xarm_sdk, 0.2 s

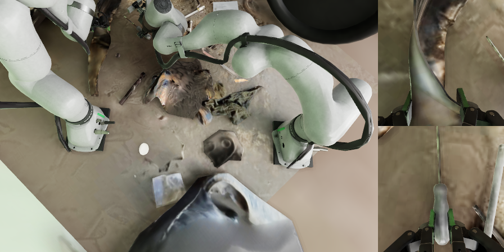R 487 275 24, 27 40 -87, 82 -58 -1, 22. L 469 485 49, 30 -20 -93, 11 -96 24, 67. Camera -282 -4 1041, 27 1 -96, 8 -100 1
right.set_servo_cartesian([486.8, 275.2, 23.7, -179.5, -29.0, 54.4])
right.set_gripper_position(207)
left.set_servo_cartesian([468.9, 485.3, 48.8, 165.5, -15.7, 10.2])
left.set_gripper_position(626)

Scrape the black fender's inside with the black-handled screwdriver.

right.set_servo_cartesian([486.7, 278.4, 20.7, -179.8, -29.8, 55.0])
right.set_gripper_position(0)
left.set_servo_cartesian([468.8, 485.2, 49.0, 165.5, -15.7, 10.2])
left.set_gripper_position(263)
